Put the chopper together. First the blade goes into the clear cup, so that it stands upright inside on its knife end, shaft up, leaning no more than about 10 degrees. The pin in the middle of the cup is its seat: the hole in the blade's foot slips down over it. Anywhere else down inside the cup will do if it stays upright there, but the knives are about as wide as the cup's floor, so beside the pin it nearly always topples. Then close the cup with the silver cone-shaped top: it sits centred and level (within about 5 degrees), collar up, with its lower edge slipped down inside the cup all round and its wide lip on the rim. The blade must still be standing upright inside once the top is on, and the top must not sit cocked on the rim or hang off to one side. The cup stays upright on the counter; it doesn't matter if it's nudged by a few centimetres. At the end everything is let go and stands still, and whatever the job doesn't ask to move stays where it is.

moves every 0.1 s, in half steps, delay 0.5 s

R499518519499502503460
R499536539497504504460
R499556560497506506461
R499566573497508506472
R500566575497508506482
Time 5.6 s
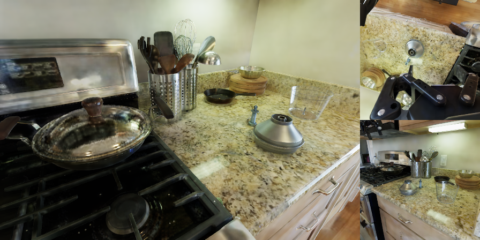C528 R567489321505596526429522433088e658434229

R500566578497508506492
R500564578499508507500
R501564580499508507500
R502548561500504504500
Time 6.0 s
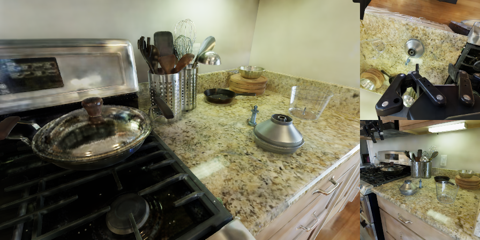C528 R566494325504597525427520434060e656433231

R503548563499504503500
R502550565500504504500
R503558576500504504500
R504546562
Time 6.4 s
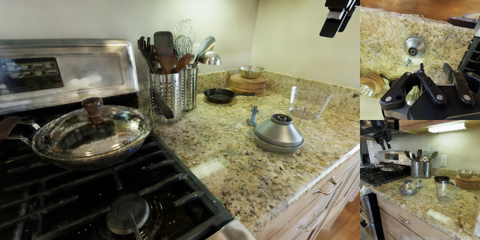C528 R566504335501598522423515438047e651429237

R504550564499504503500
R501552568498504505500
R501558577499504507500
R501546564
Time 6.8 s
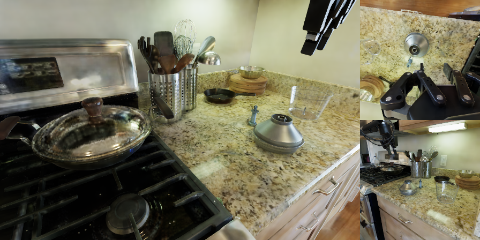C528 R566512344500598521421512440047e647426243

R502550565499502503500
R499550569499504503500
R498554579500504504500
R498542567
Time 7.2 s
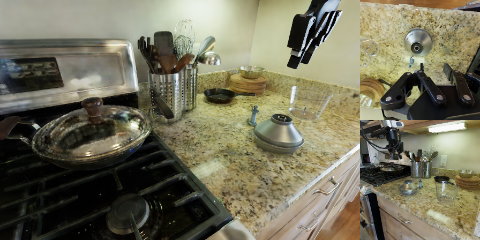C528 R566519351498598520419510443047e642424249

R497546570498504505500
R496550575498504505500
R495556583498504505500
R497544568
